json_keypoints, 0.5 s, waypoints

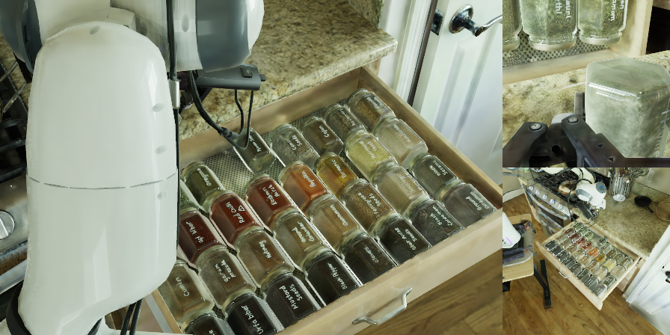R 620 35 68, -13 47 -88, -45 76 47, 60. Camera -213 -115 852, 67 -1 -74, -1 -100 0
{"arm": {"points": [634.8, -21.2, 173.5, 637.6, 4.5, 49.7, 601.8, 65.1, 87.3]}}

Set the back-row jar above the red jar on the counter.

{"arm": {"points": [663.5, 35.8, 174.2, 654.0, 74.5, 59.3, 636.6, 104.6, 77.7]}}
